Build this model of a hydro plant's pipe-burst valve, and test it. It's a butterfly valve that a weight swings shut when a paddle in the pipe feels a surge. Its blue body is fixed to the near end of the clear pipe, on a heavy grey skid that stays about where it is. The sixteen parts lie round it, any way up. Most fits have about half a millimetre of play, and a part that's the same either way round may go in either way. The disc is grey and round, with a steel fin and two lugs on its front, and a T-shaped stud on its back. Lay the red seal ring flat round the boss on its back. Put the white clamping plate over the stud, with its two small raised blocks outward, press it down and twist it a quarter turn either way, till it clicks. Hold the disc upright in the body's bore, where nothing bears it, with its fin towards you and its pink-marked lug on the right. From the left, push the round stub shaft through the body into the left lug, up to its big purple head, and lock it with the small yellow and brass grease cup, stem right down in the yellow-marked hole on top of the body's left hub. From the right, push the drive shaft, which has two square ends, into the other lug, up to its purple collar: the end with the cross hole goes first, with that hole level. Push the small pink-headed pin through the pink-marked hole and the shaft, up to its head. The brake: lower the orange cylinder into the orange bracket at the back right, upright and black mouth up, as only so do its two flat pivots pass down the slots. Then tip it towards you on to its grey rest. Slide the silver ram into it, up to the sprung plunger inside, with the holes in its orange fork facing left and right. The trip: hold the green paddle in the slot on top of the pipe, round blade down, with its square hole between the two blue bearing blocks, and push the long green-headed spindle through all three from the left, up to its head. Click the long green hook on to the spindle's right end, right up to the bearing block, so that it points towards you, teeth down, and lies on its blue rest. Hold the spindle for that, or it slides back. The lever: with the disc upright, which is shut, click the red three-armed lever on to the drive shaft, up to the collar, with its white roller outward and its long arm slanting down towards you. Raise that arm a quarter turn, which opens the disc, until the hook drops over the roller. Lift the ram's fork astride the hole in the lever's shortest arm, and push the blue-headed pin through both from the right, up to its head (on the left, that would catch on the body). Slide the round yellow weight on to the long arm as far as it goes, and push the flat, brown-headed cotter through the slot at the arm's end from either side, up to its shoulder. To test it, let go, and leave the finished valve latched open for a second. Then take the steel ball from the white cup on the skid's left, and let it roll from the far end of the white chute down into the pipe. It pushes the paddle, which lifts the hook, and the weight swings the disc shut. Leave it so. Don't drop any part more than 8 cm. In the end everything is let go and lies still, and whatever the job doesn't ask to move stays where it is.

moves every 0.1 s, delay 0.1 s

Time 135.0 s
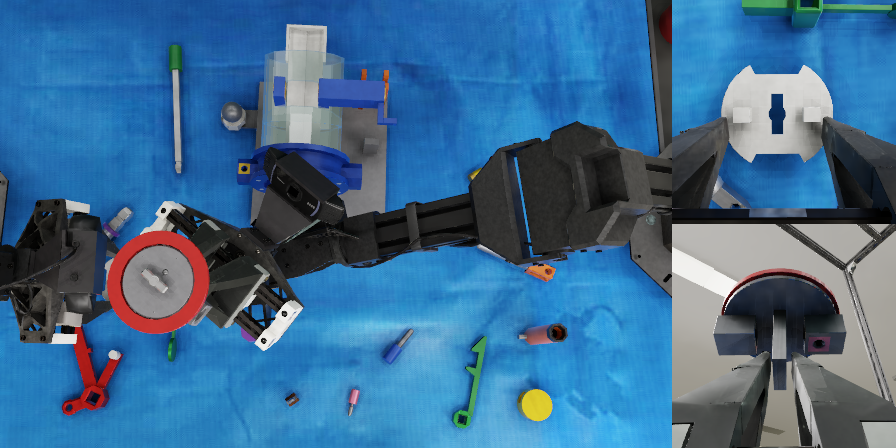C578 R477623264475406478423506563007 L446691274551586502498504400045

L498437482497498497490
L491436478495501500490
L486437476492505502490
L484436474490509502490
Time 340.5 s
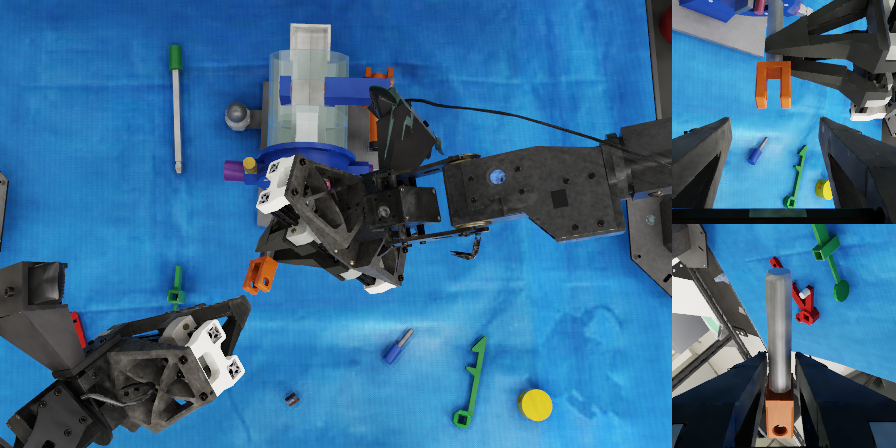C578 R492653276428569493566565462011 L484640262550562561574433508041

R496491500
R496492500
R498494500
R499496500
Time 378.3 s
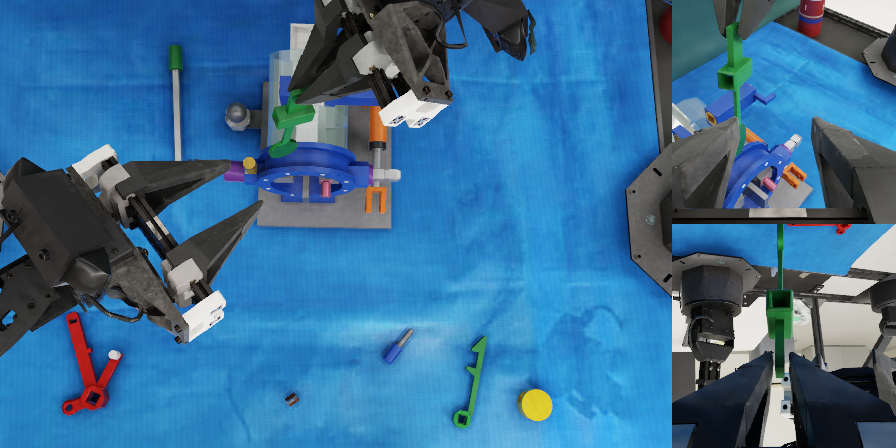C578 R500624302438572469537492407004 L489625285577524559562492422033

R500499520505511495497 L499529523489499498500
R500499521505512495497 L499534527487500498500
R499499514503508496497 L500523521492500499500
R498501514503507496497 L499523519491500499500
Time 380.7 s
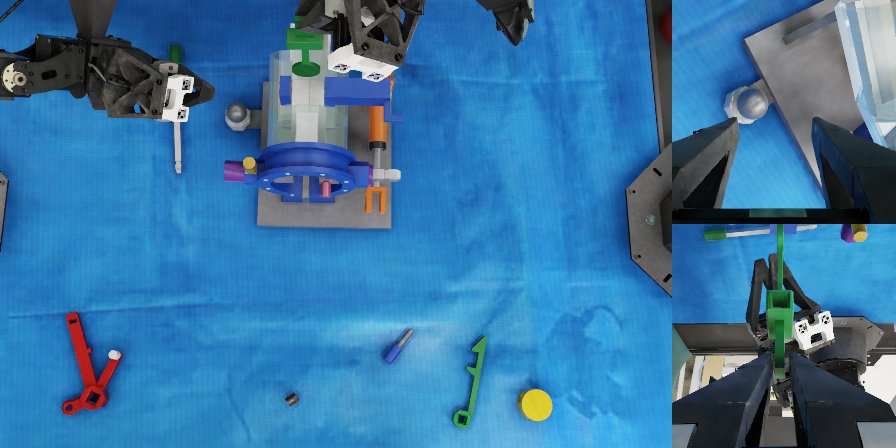C578 R500629320449586500500500400004 L470675326565571526574449456034

L492515518487493515500
L493514518489493517500
L494513519491492518500
L494511520492491518500
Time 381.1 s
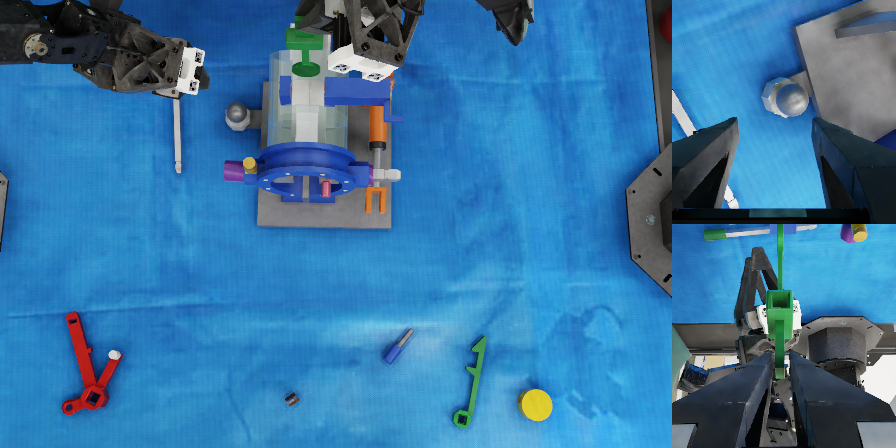C578 R500629320449586500500500400004 L467679331549585518586457471034

L494509521494489517500
L493508521494488517500
L492508522495487517500
L492507522495487517500
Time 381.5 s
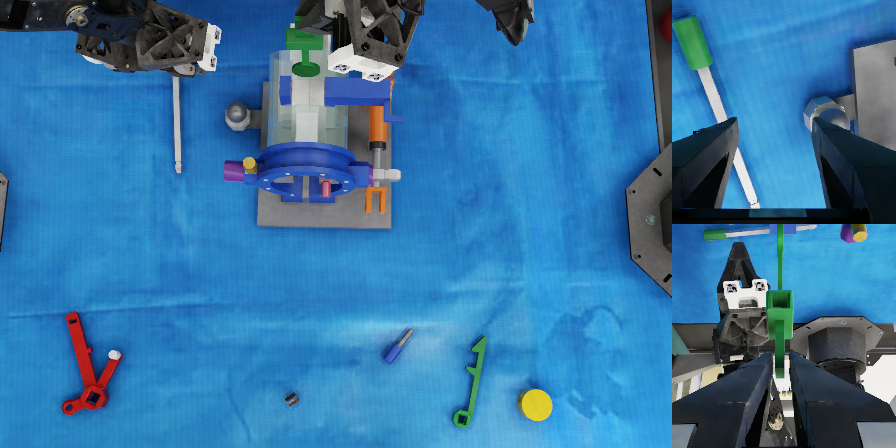C578 R500629320449586500500500400004 L464683337527595515596475485034

L494504516497491511500
L494504514497492510500
L494504513496491509500
L493504513495491509500
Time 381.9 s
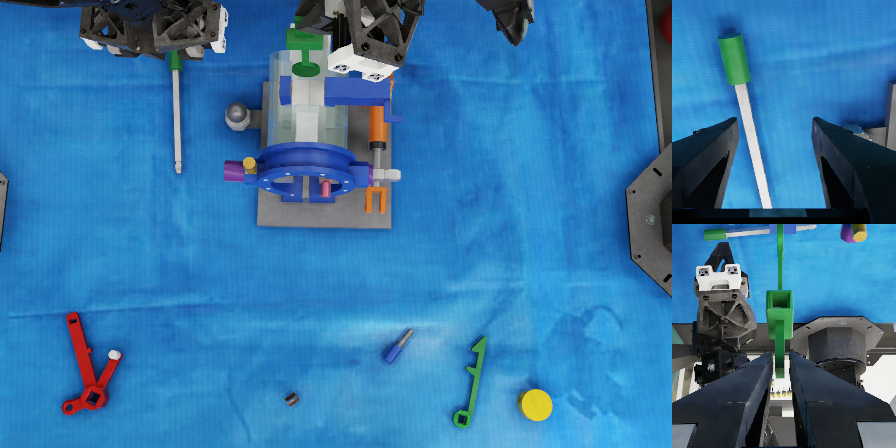C578 R500629320449586500500500400004 L461684341510599513599491495034

L496503510497493506500
L496502509496493506500
L495503507495494506500
L494503507495493506500
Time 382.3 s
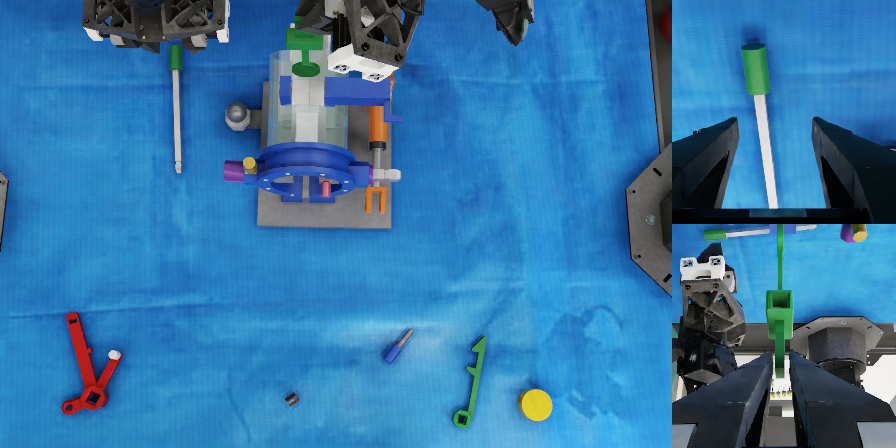C578 R500629320449586500500500400004 L459685344500600509600500501034

L494504507494493507500
L496503506495494505500
L498502505497495502500
L500501504499496500500
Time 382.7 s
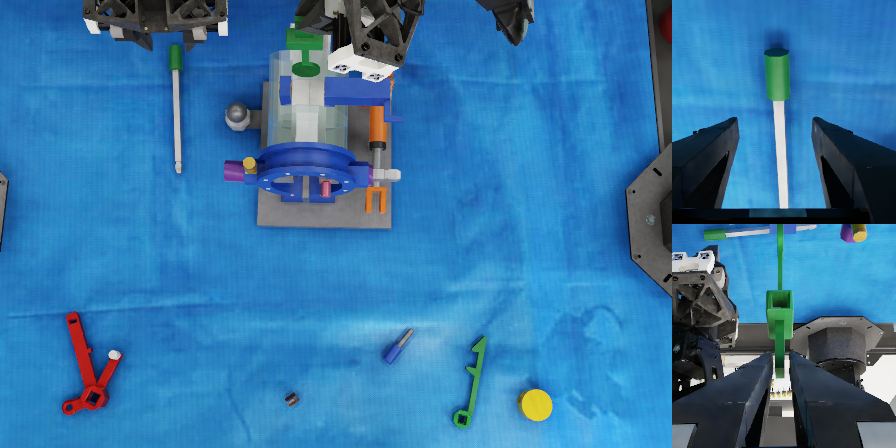C578 R500629320449586500500500400004 L457686345492600504600508505034

L501500503499497499500
L501500502499497500500
L501499502499497500500
L501500503500497499500
L500500502
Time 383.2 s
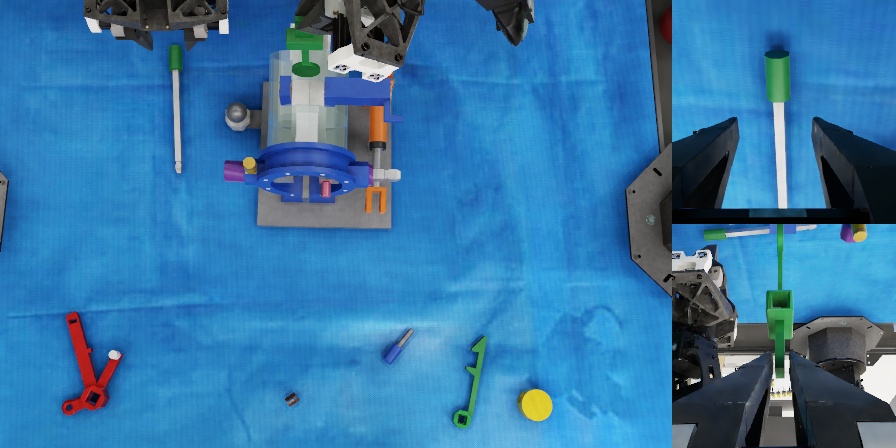C578 R500629320449586500500500400004 L457686345491600503599508506034

hold
hold
hold
hold
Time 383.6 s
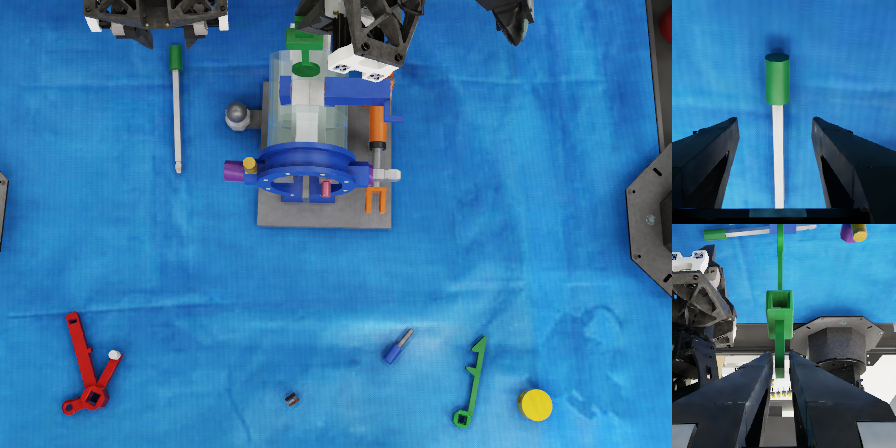C578 R500629320449586500500500400004 L457686346492600503599508508034

L499511501499500501500
L498520501
L497521501499500502500
L497520500
L496518499
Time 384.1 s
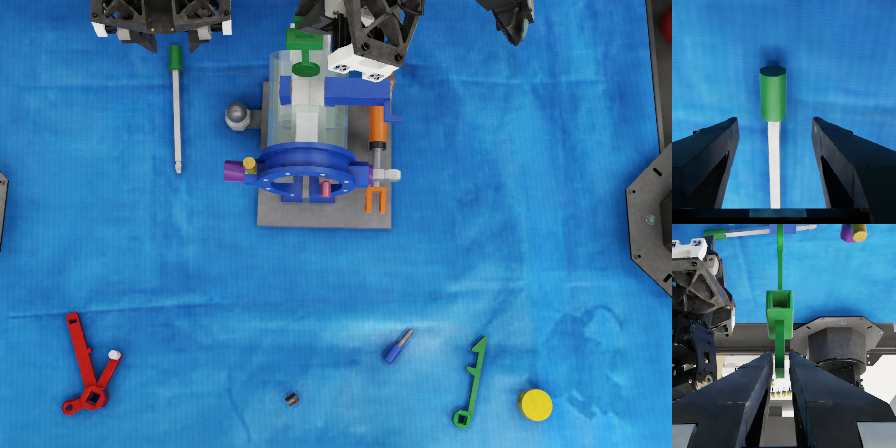C578 R500629320449586500500500400004 L457691346492600503599508509034

L496517499
L496514499
L496513499
L496511499
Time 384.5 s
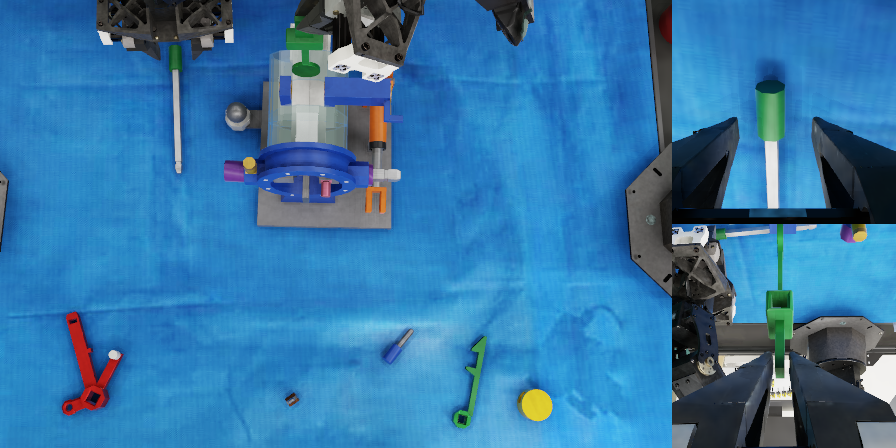C578 R500629320449586500500500400004 L457696347491600503599508508034

L496511499
L496508499
L496507498
L496507498
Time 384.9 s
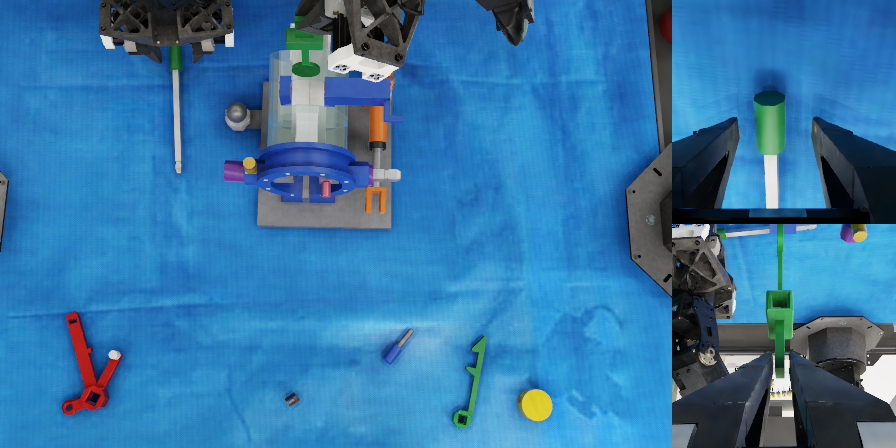C578 R500629320449586500500500400004 L457699347491600503599508508034

L497506498
L497505498
L497503498
L497503498
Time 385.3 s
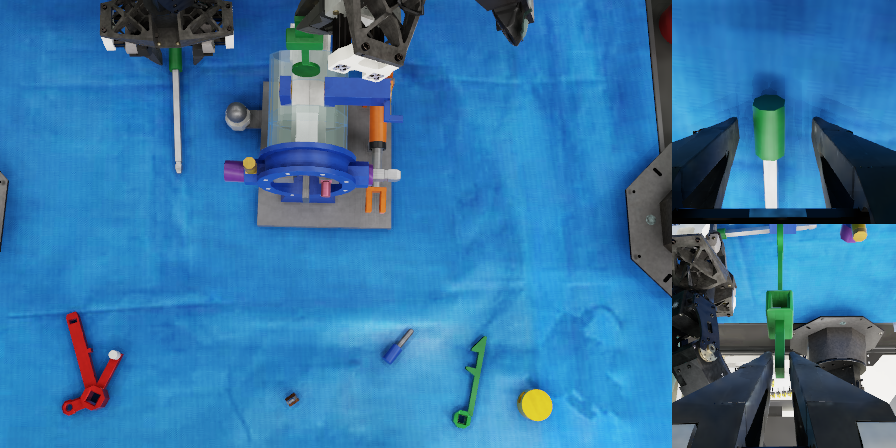C578 R500629320449586500500500400004 L457700347491600503599508509034

L496503498499500502467
L497502498499500502467
L498501499499500501480
L498501499500500501486
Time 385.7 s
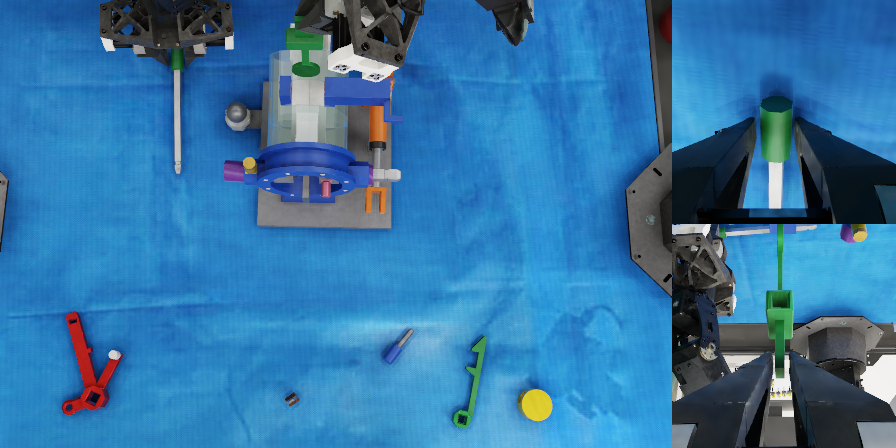C578 R500629320449586500500500400004 L457700347491600502599509509015

L499501499500500500486
L499501499500500500486
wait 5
R500505499 L499486499500499500490
R500511499499500501497 L499472497499498500490
R501513499 L497466493500490498490
R503513500 L498466491501483496490
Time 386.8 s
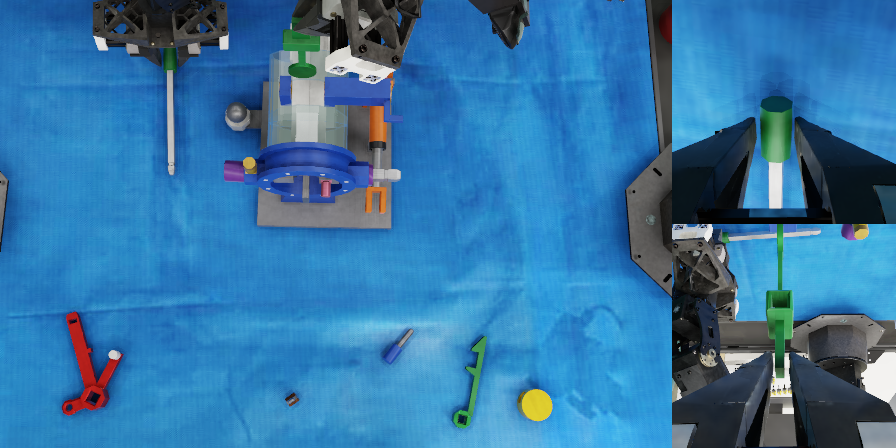C578 R500629320448586500500500400004 L455698345488599501599512509015

R503508501 L496470490501480496490
R503504501 L494473489501479496490
R504504500 L494475490502479496490
R504504501 L493476491502479497490
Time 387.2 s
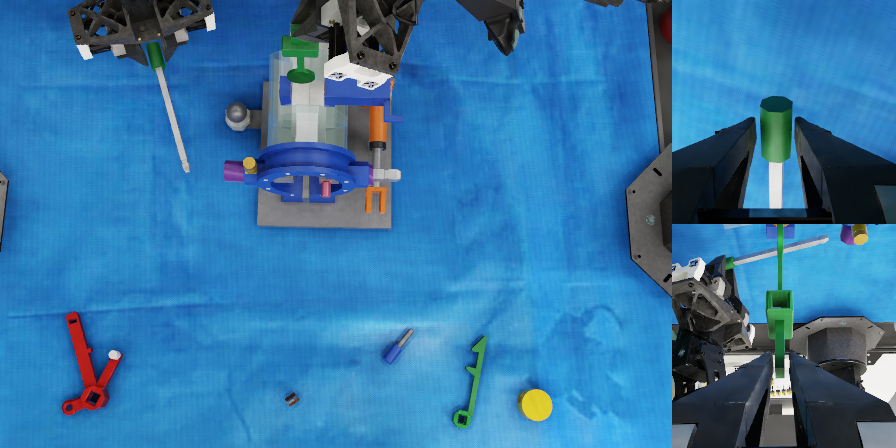C578 R499632320448585500500500400004 L452688341491600499593509536015

R504503500 L494477493502479497490
R504502501 L494479493501479497490
R503501501 L496482493501479496490
R502499500 L496485494501479497490
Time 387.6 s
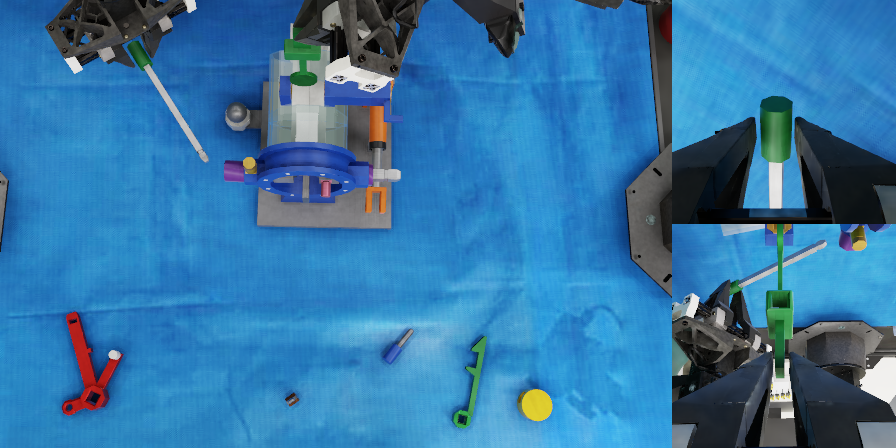C578 R500633319449586499500499400004 L449682338494600499580506559015

R502498500 L498487493501479497490
L499488493501479497490
L500488491501480497490
L501487490500480497490
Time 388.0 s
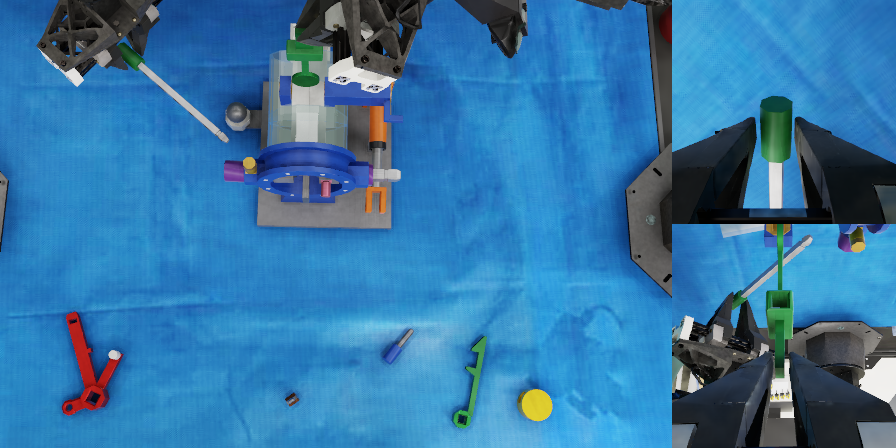C578 R500633319449586499500500400004 L448678336496600499561503579015

L501483485499480498490
L500480481498480498490
L499477478498482498490
L500477479499484498490
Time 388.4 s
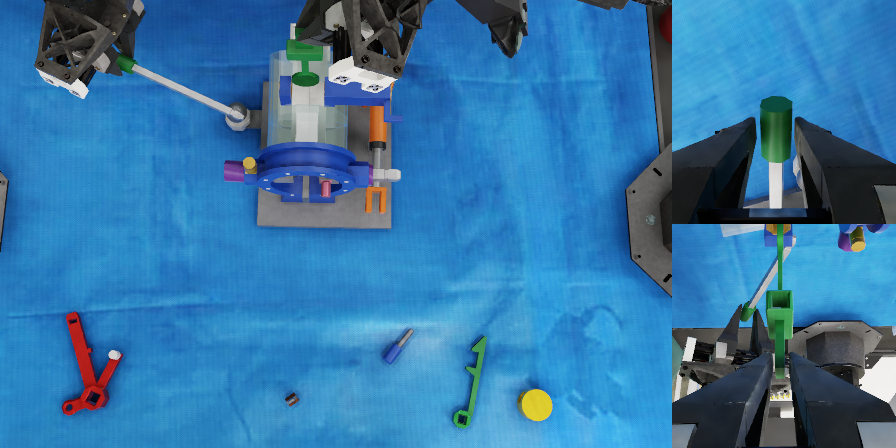C578 R500633319449586499500500400004 L447673332498600497538503593015

L500481482499488499490
L503484484499488498490
L504488486499488498490
L505490487500490498490
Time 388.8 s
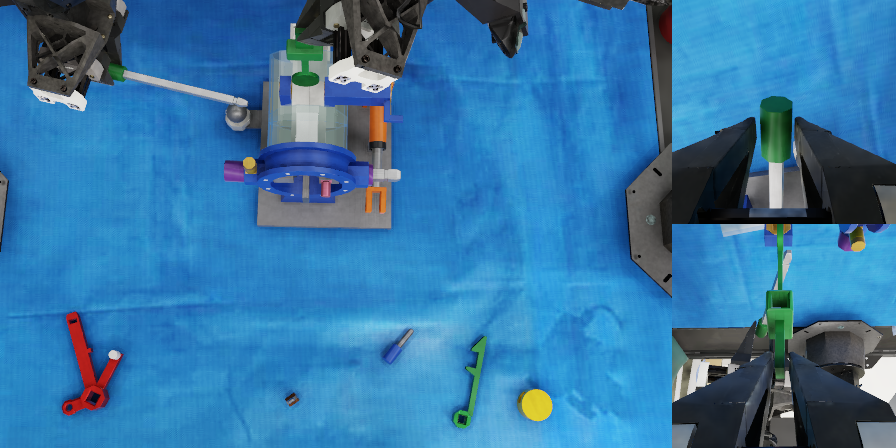C578 R500632319448586499500500400004 L446667326500600496520503598015

L504492489500492499490
L504493491500493499490
L505494492500492498490
L506493492500492497490
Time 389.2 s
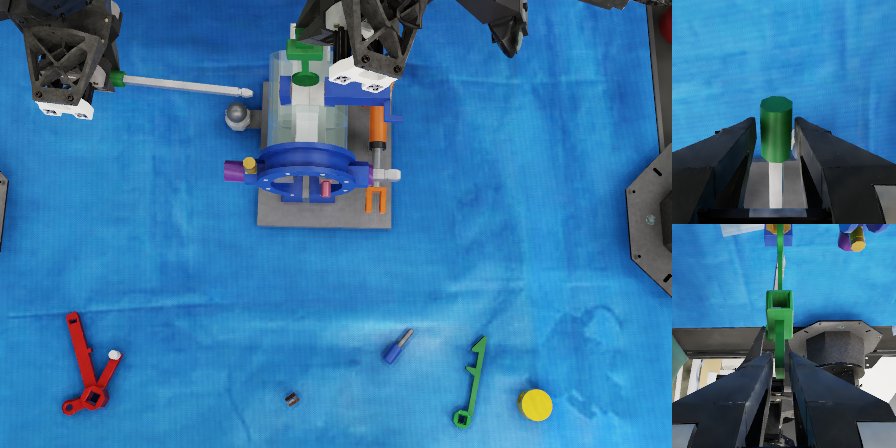C578 R500632319448586499500500400004 L447665323502600497508503600015

L506494491500491498490
L505495492500494498490
L505496495
L504498497
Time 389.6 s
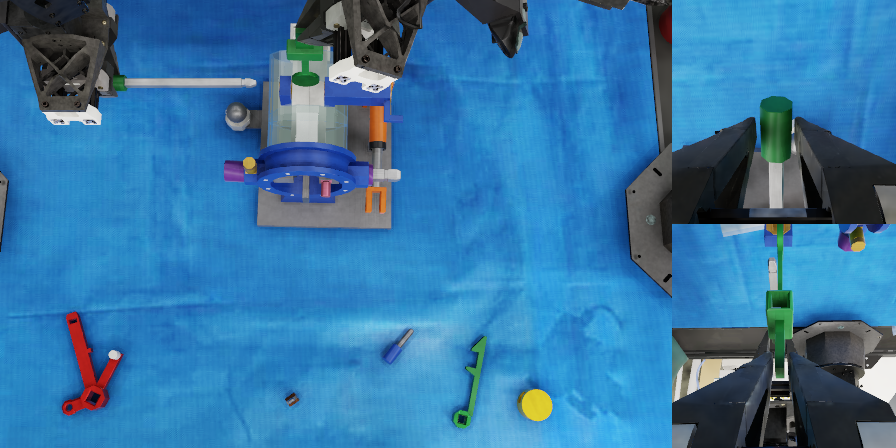C578 R500633319448586499500500400004 L448664321503600498498502600015

L503498498
L503498498
L503498498
L503498498
L502498499
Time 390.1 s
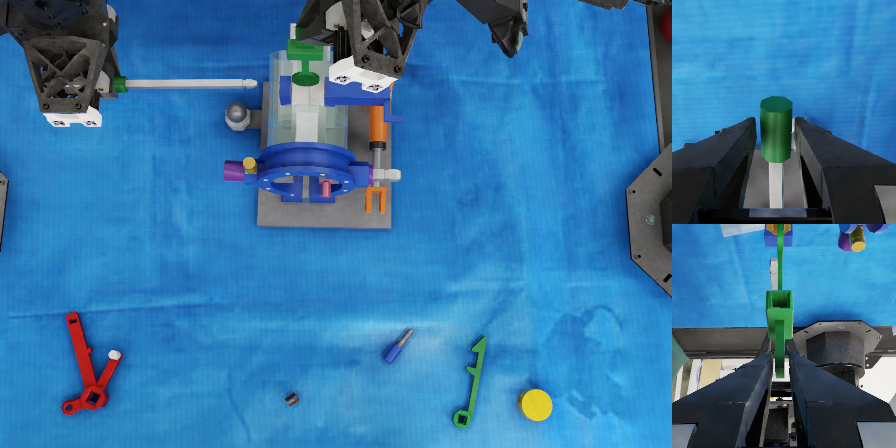C578 R500633319448586500500500400004 L448664321504600498498503600015

L501498500
L501499500
L502498501
hold
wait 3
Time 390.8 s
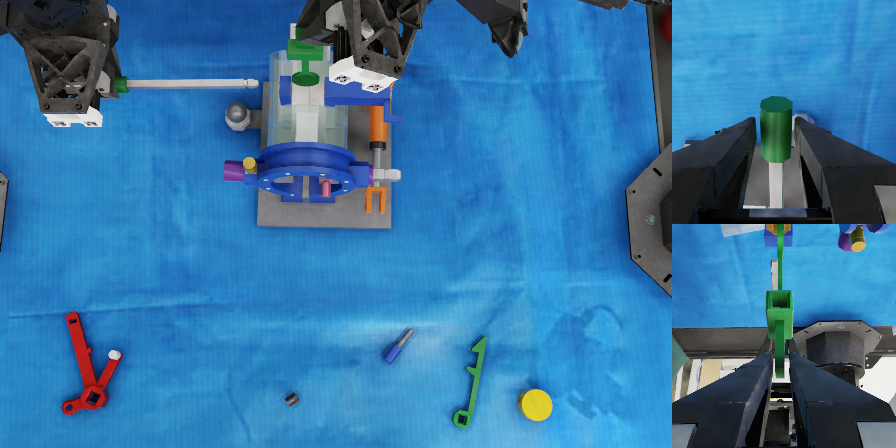C578 R500633319448586500500500400004 L449663321505600498498502600015

hold
R500500501500501498497
R500502501500502496497
R498502501
R496504500
R496504499
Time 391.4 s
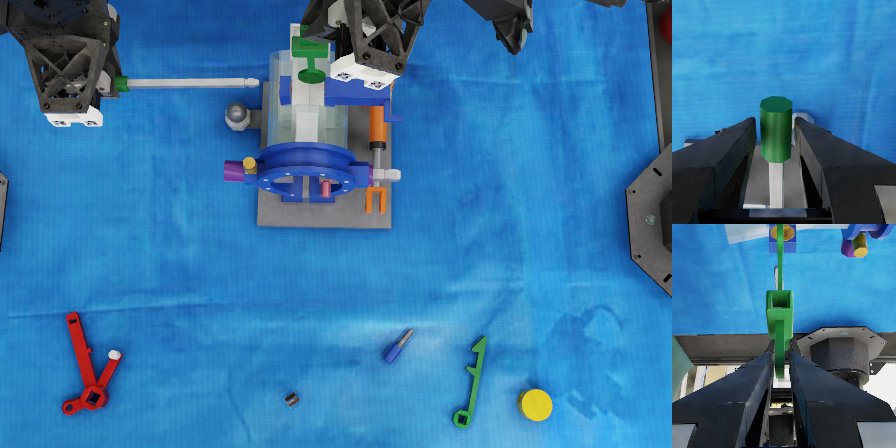C578 R501632320451587501499500400004 L449663321505600498498502600015

R496504499
R496504499
R496504499
R497504499
R497501499
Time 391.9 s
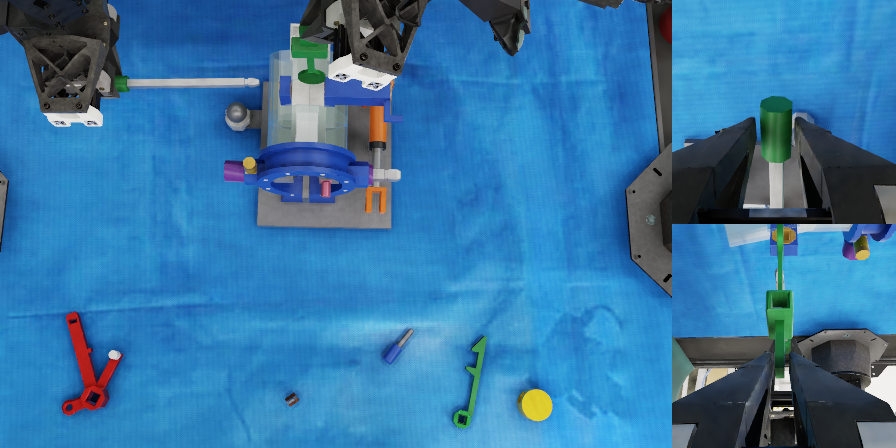C578 R501633320451587501498500400004 L449663321505600498498502600015

R498500498
R498500499
hold
hold
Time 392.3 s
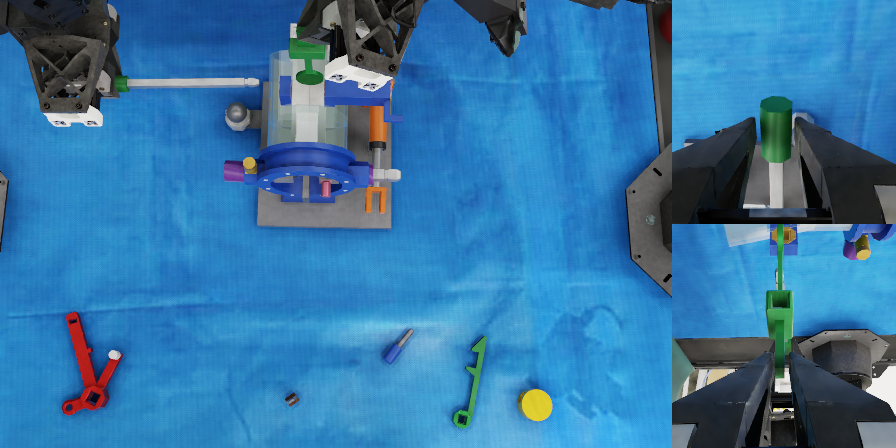C578 R501634320452587501498500400004 L449663321505600498498502600015

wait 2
R500504499
R500508499
R501516499
R502523499
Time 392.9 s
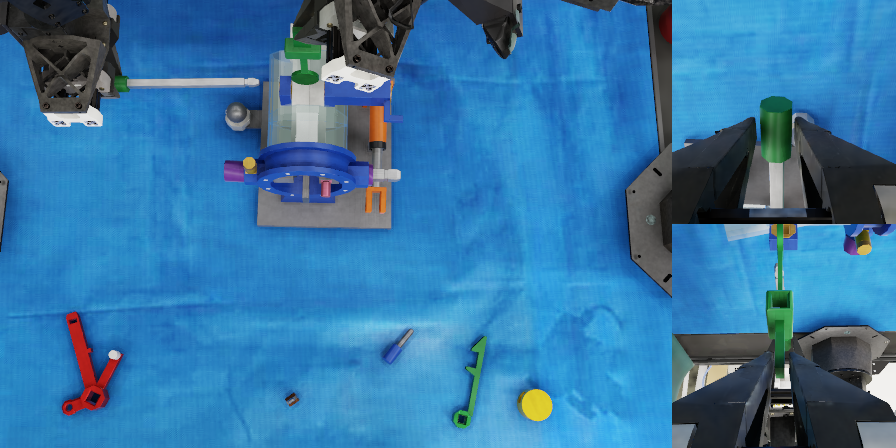C578 R500634320450587501498500400004 L449663321505600498498502600015

R503527499
R503527499
R503522499
R503520499
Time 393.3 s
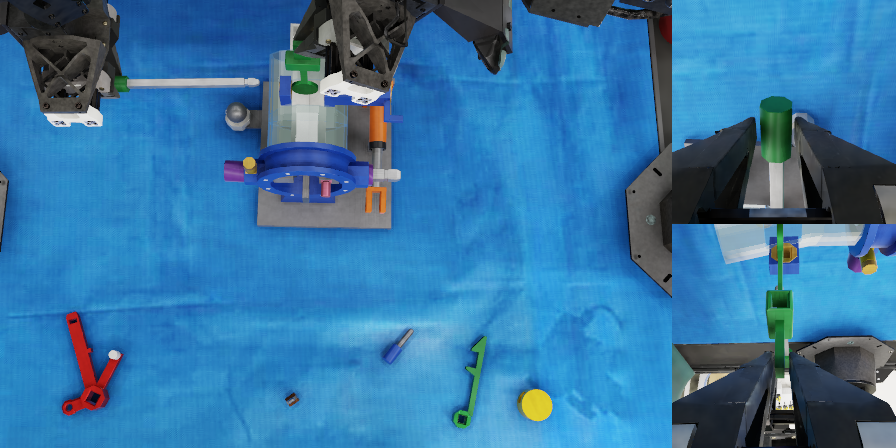C578 R500641320450587501498500400004 L449663321505600498498502600015

R503518499
R503517499
R503516499
R503515499
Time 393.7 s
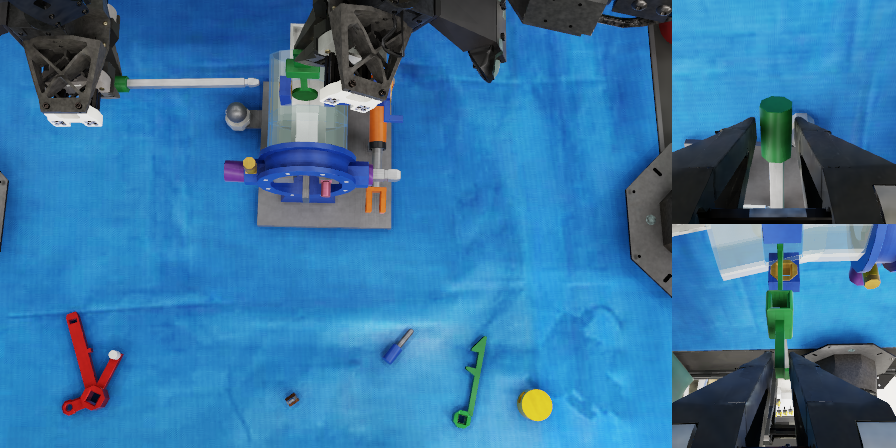C578 R500644320450587501498500400004 L449663321505600498498502600015

R503516499
R504512499
R504511499
R504511499
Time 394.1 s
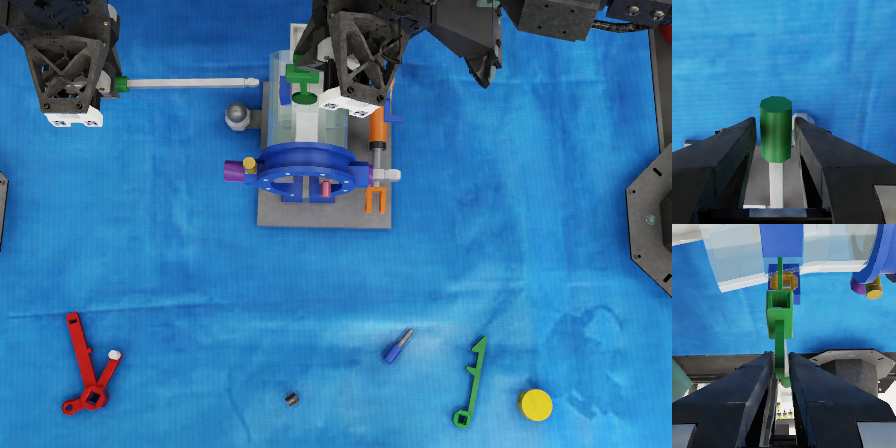C578 R499647320450587501498500400004 L449663321504600498498502600015

R504510499
R504508499
R504507499
R503506499
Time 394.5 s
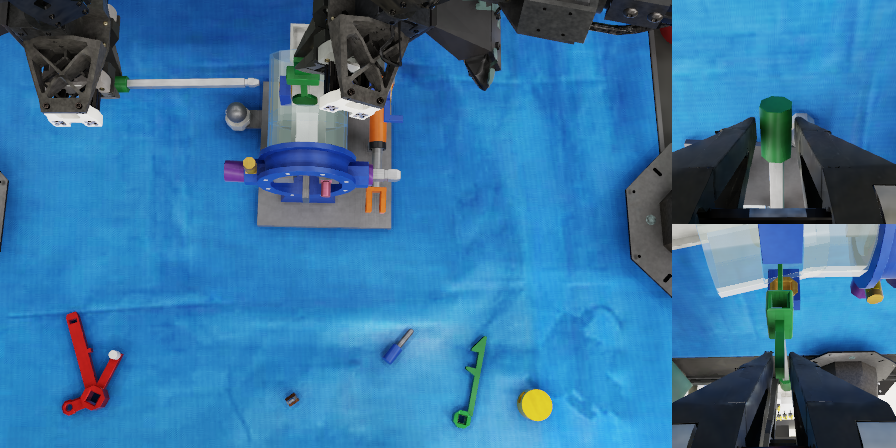C578 R500648320450587501498500400004 L449663321504600498498502600015

R502505499
R502503500
hold
hold
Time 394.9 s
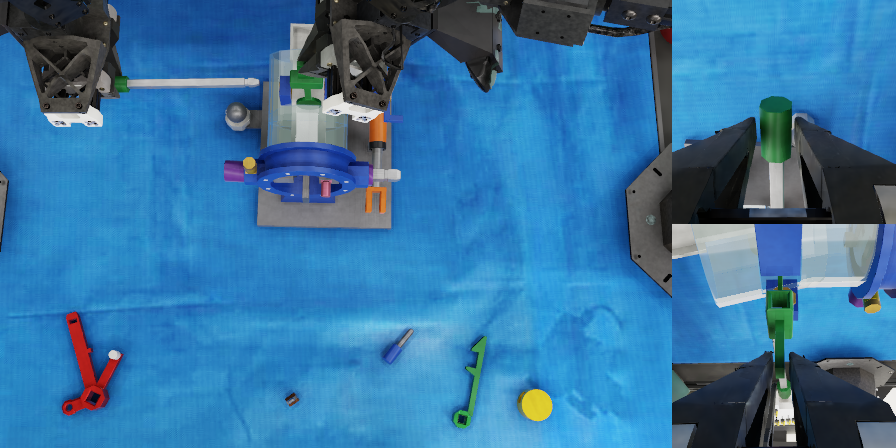C578 R500650320451587501498500400004 L449663321504600498498502600015

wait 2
R500502499
R500505500501501499497
R500506500
R500505499
R500505499
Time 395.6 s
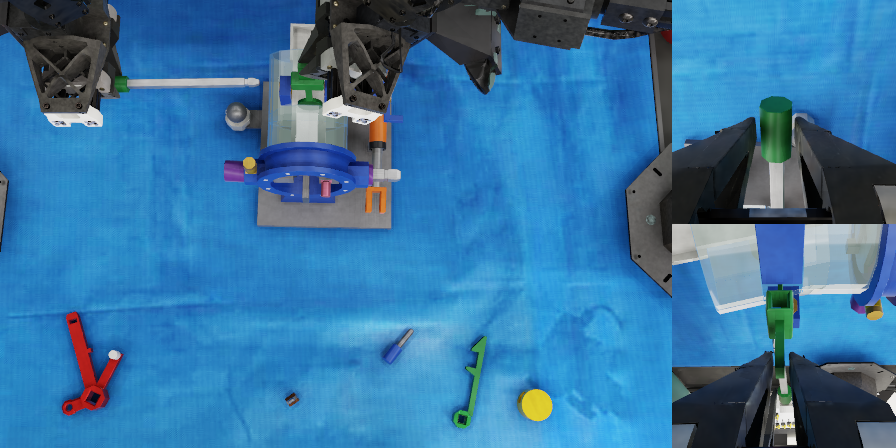C578 R500651320452588501498501400004 L449663321504600498498502600015

R500505499
R500505499
R499504499
R500504499
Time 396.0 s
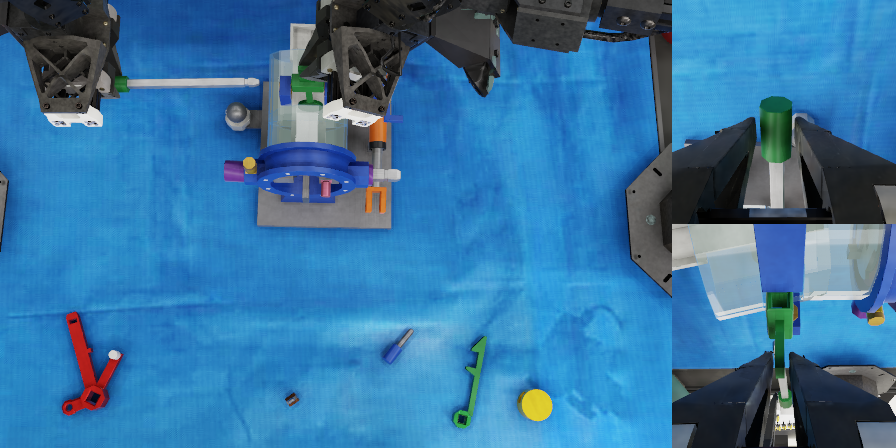C578 R501652320452588502498501400004 L449663321504600498498502600015

R500502499
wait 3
R500502499 L504500500
R500504499 L506501499
R500504499 L509501499
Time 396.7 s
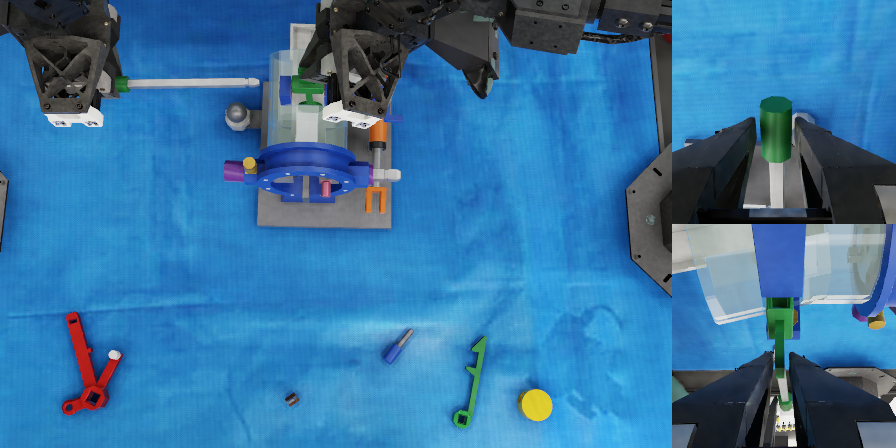C578 R501653320452588502498501400004 L449663321504600498498502600015

R500505499500500501497 L509500500
R500506499 L508500501
R500506500 L507500500
R499504500 L505500500
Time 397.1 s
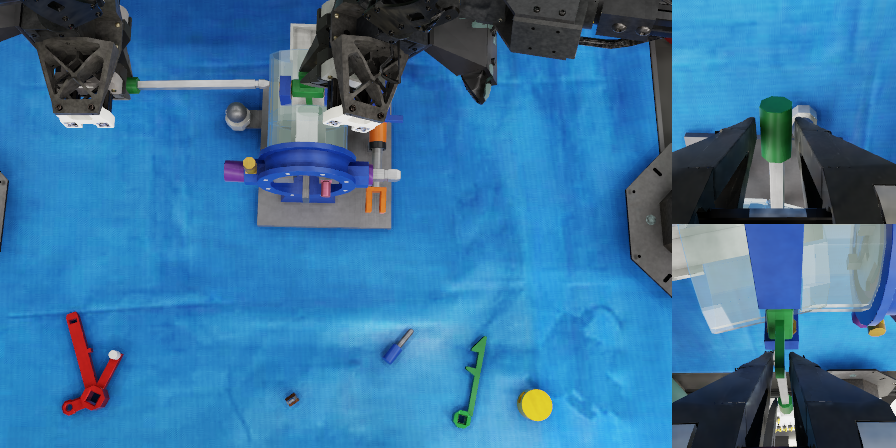C578 R501655319451587502498501400004 L452663320504600498498503600015

R499502500 L502500500
hold
hold
hold
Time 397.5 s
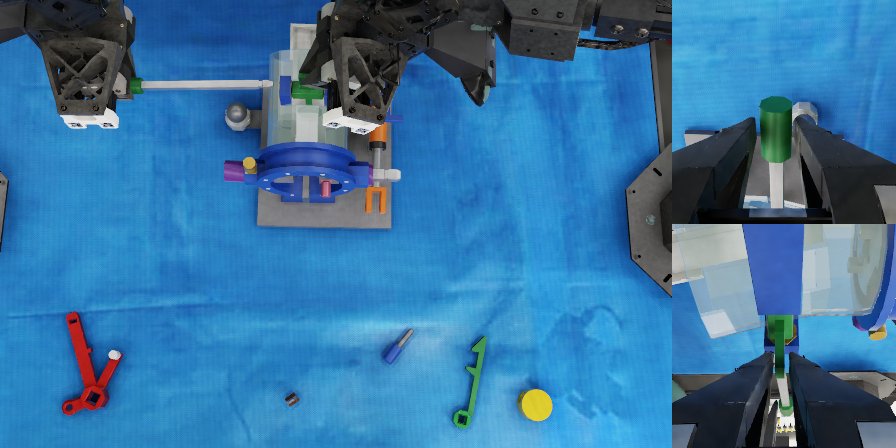C578 R501656319451587502498501400004 L453663320505600498499503600015

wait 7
L501500500497502502490
L502501500494503503490
L503501500495503503490
L504500501
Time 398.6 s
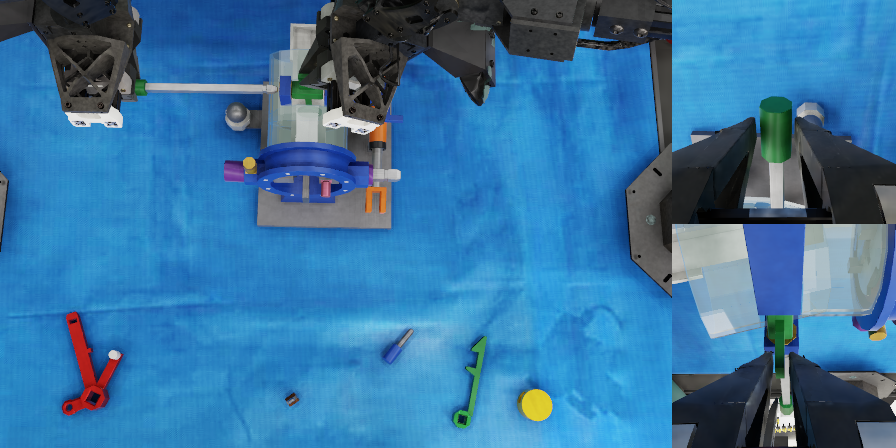C578 R500656319451587502498501400004 L454663320502600494501506600015

L502500501
hold
hold
hold
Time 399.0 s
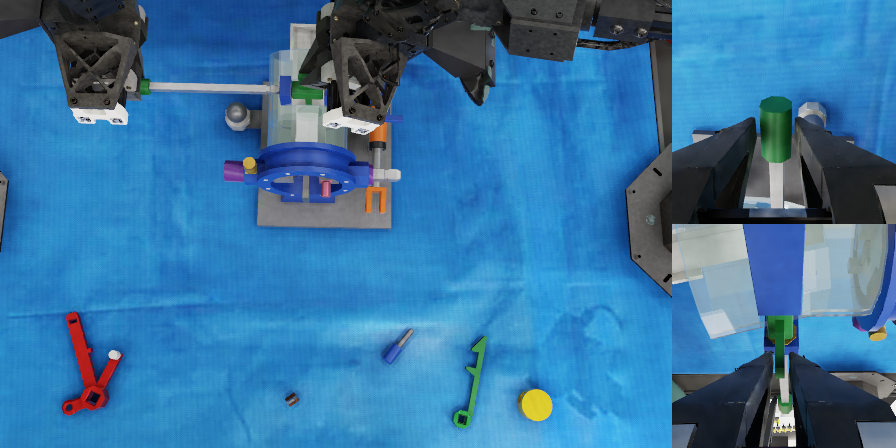C578 R500656319451587502498501400004 L454663320501600493501507600015

hold
hold
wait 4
L499499499499500499490
L497499499498500498490
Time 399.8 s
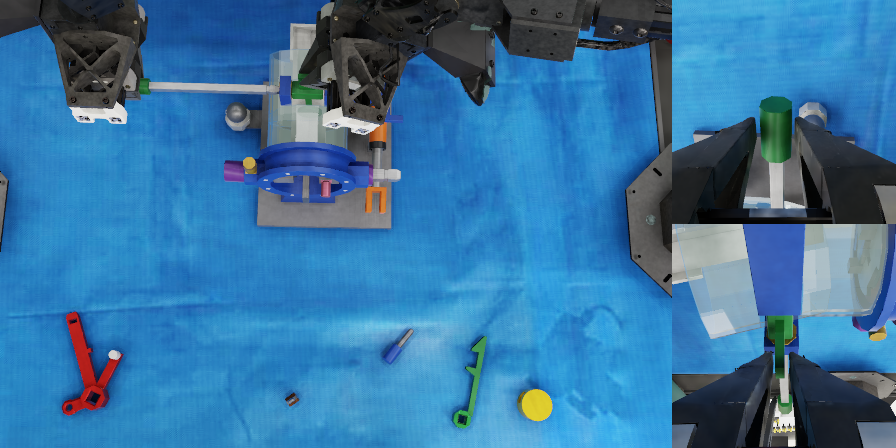C578 R500656319451587502498501400004 L454663320501600492501508600015

L499499500
L500499499
hold
hold
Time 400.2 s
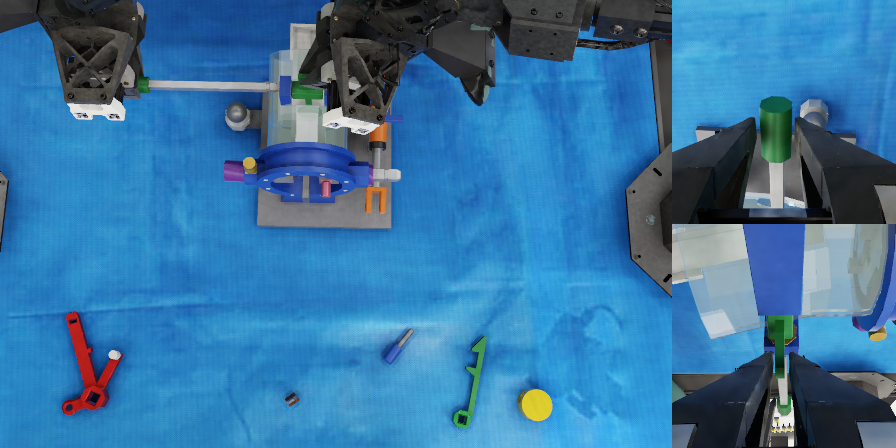C578 R500656319451587502498501400004 L454663320503600491501509600015

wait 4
L501500499
L502501499
L504501499
L506500498
L507501498499501499490
L508500499
L506500500
L505500500
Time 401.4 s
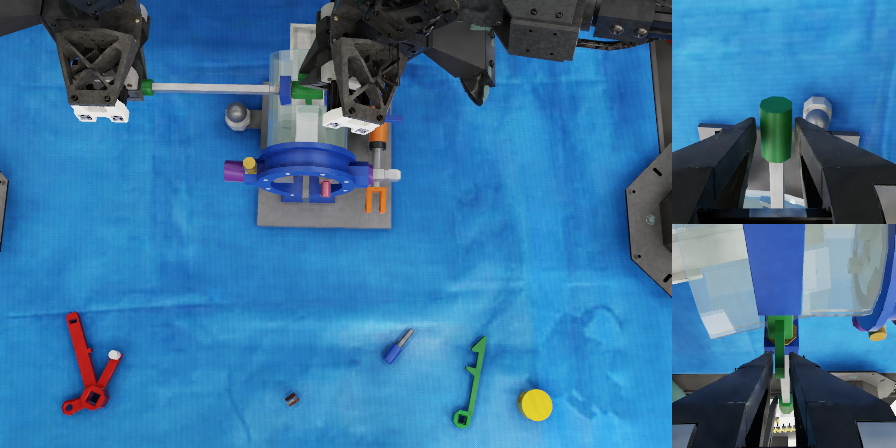C578 R500656319451587502498501400004 L455663320503599490501510599015

L504500500
L504500500
L504500500
L503500499
hold
